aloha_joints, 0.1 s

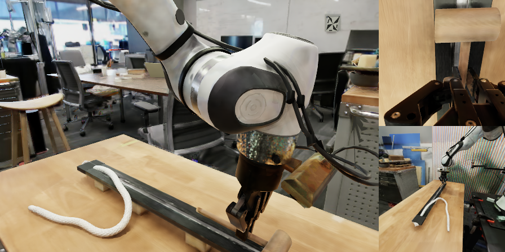R joints -40 43 16 -99 -5 136 -114, 594 -262 90, -1 14 -99, -100 0 1, 11. Camera 222 -454 430, 71 63 -31, 66 -75 -1
[-0.699, 0.759, 0.280, -1.720, -0.083, 2.378, -1.987, 0.13]

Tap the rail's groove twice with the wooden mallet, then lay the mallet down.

[-0.721, 0.782, 0.303, -1.692, -0.063, 2.354, -2.029, 0.00]
